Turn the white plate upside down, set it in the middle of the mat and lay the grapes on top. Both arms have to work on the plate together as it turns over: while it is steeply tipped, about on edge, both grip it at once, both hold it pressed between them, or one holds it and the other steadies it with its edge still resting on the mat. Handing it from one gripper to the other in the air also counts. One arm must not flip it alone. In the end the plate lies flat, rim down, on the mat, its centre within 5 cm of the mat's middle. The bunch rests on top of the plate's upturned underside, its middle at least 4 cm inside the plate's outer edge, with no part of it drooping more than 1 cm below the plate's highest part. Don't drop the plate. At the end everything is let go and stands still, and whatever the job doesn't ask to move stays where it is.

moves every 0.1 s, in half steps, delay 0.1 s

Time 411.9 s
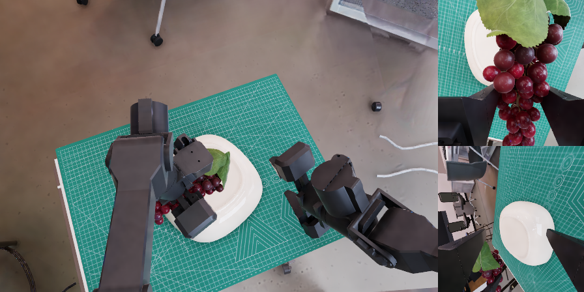C567 R528664305456566561541575448084 L484668299515598508561497421047

L514508525500492500500
L514510525502492501500
L514512525500492500500
L513510522500494500500
L511512521
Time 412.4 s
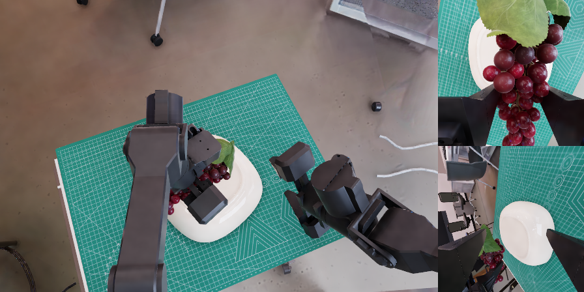C567 R528664305456566561541575448084 L487671305515599509565497424047

L510518517500496500500
L510518517
L509516516
L507514514
L506512513502498501500
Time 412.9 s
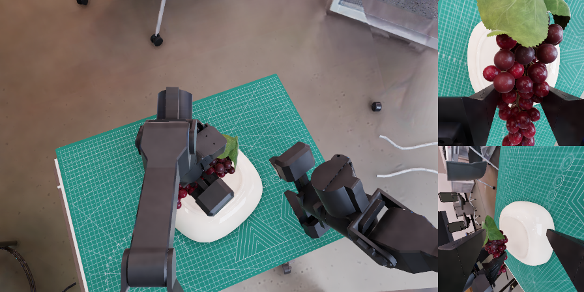C567 R528664305456566561541575448084 L490676308514599509567497426047

L505510510
L505512509
L505510510501498498500
L503508510
L503506508
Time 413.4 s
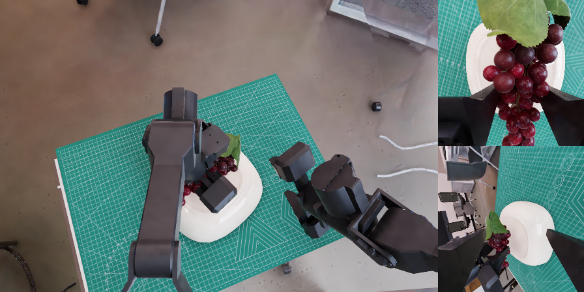C567 R528664305456566561541575448084 L491679310514599510568497427047

L504506506
L504506506
L503506508
L502506507
L500506504
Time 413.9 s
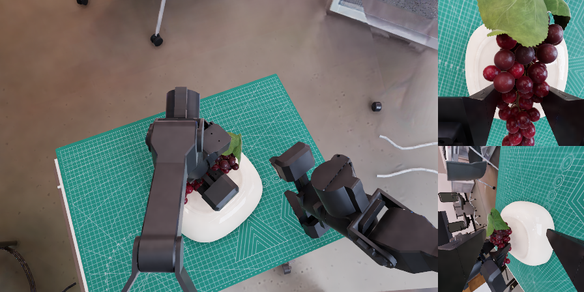C567 R528664305456566561541575448084 L492681312514598510568497427047

L501506503
L499508502
L499508502
L501508503
L501508503
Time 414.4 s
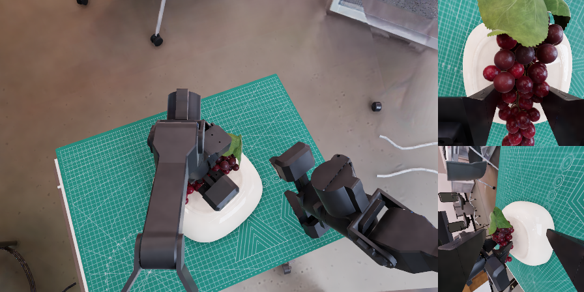C567 R528664305456566561541575448084 L492683312515598510568497427047

L501504503
L499504502
hold
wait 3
L500500500500498500530
L500500500500500500530
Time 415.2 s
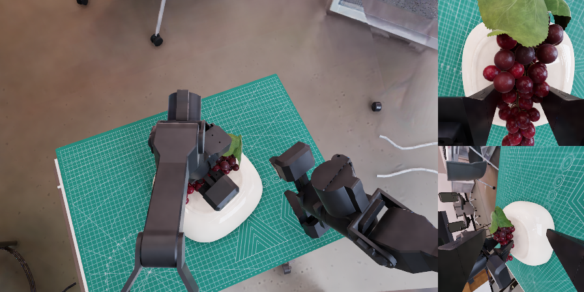C567 R528664305456566561541575448084 L492684313515598510568497427052

L500500500500500500518
hold
hold
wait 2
L497454497504498501500
L494406493506498500500
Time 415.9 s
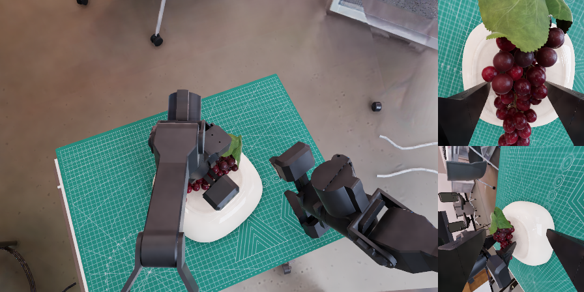C567 R528664305456566561541575448084 L492683313514598510569498427076

L494388483513498501511
L495396468518500498511
L482416452518496498505
L469432443517492500500
L462440438514490501500
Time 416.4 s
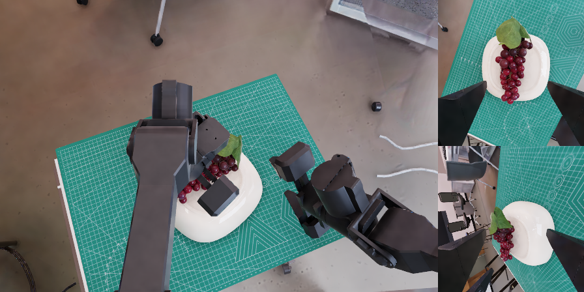C567 R528664305456566561541575448084 L489658306514596522570506429086

L462442438514490501500
L479464461508494501500
L494488487
hold
hold
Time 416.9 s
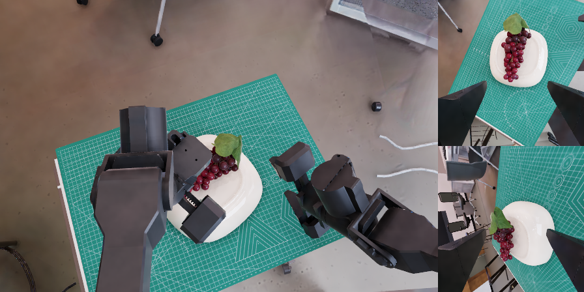C567 R528664305456566561541575448084 L483649297512594531574512434086

hold
hold
hold
hold
hold
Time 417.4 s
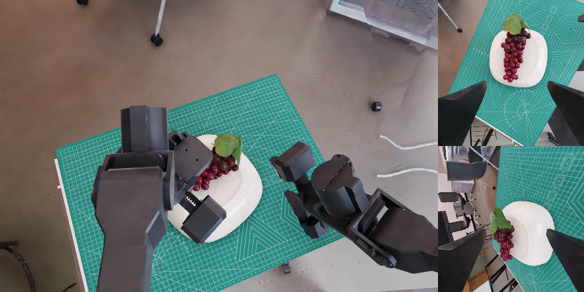C567 R528664305456566561541575448084 L484649297512594531574512434086

hold
hold
hold
hold
hold
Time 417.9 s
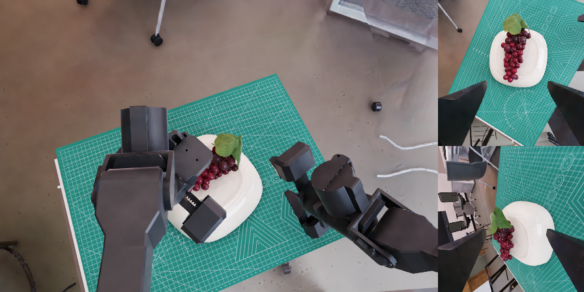C567 R528664305456566561541575448084 L484649297512594531574512434086

hold
hold
hold
hold
hold
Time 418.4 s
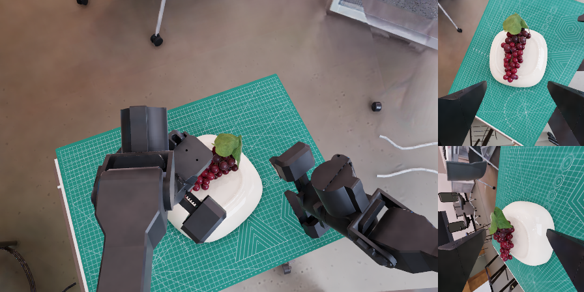C567 R528664305456566561541575448084 L484649297512594531574512434086

done
